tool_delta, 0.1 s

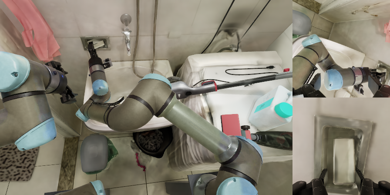R -282 661 698, -29 1 96, 9 100 1, 53. L -268 510 332, -5 87 50, -40 -47 78, 87. Camera 757, 5 87 48, 100 -6 0

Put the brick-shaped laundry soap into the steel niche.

R498501488499505500499 L500500500500500500501
